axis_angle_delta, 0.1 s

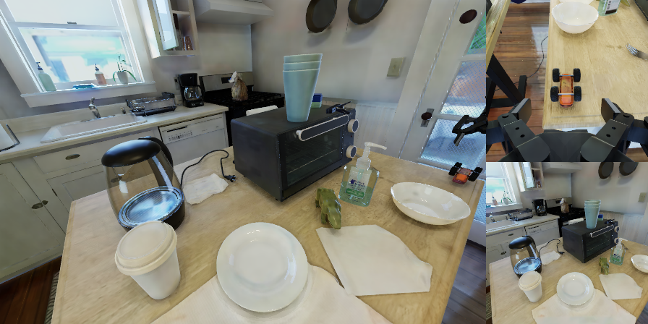R 325 -432 91, 7 74 -67, 100 -9 1, 85. Camera 379 412 351, 70 -54 -47, -63 -77 -7

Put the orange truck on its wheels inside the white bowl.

position: 0.1 0.6 -0.8; rotation: 1.00 -0.07 -0.01 8.8; gripper: 8.5
